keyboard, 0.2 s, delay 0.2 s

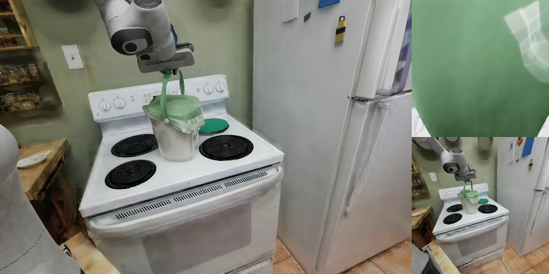R -148 96 816, -2 73 68, -99 6 -9, 21. Camera 438, -4 43 90, 100 9 0

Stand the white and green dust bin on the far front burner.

> a3 r13 k1 q1 x21
